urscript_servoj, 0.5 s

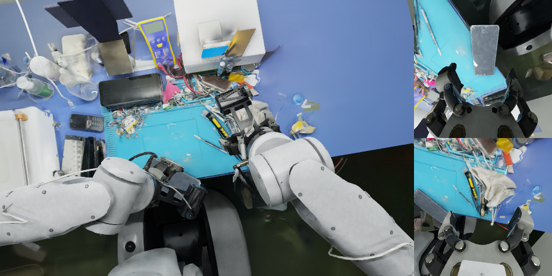R joints -90 -27 80 -130 -36 27 74, 325 -288 130, 33 8 -94, 24 -97 0, 121. L joints 30 -80 -5 -100 38 -39 -82, 228 -70 90, -10 -16 -98, -82 58 -1, 100. Camera 298 -192 711, 4 -1 -100, -17 -99 0
servoj([-1.5716, -0.4660, 1.3879, -2.2669, -0.6264, 0.4702, 1.2927]) # right
rq_move(0) # right
servoj([0.5252, -1.4006, -0.0882, -1.7376, 0.6620, -0.6892, -1.4233]) # left
rq_move(43) # left

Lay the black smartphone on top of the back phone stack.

servoj([-1.5437, -0.4104, 1.3405, -2.2681, -0.5715, 0.5021, 1.2423]) # right
servoj([0.4343, -1.4205, 0.0014, -1.7214, 0.6325, -0.6531, -1.3538]) # left
